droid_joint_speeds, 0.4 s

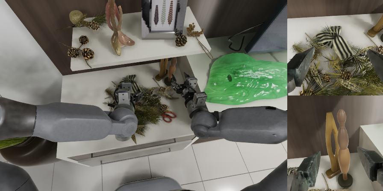R joints 66 32 -128 129 96 32 55, 567 -242 257, 97 3 -24, 3 -100 1, 60. L joints -65 -74 102 -120 -146 -24 -55, 539 10 224, 79 -11 -60, -13 -99 1, 80. Camera 126 0 902, 48 -7 -88, -15 -99 0

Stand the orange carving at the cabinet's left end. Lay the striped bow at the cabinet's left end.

[-0.57, 0.08, 0.37, -0.40, -0.23, 0.14, 0.04, 0.32, 0.77, -0.44, -0.24, 0.76, 0.10, -0.13, -0.54, 0.09]
